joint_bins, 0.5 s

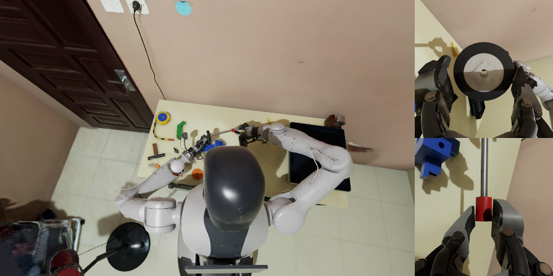R joints -140 44 118 -102 -57 -4 -27, 459 -108 168, 29 82 -50, 69 18 70, 20. L joints 70 -42 -38 -108 -25 -21 7, 420 58 162, 69 -72 11, -22 -6 97, 70. Camera 26 56 1227, 34 1 -94, -1 -100 -1

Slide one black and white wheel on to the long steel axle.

128 128 128 128 128 128 128 0 125 121 130 130 131 133 129 61
